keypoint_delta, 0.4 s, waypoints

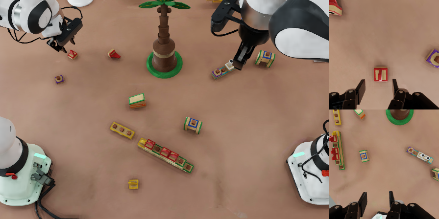R 198 645 423, 0 100 0, 52 0 86, 42. L -427 975 718, 0 100 0, -57 0 -82, 50. Camera 1048, -2 92 40, 100 2 0

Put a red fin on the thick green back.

R500500500498500496503500503 L498557500505501503499500496
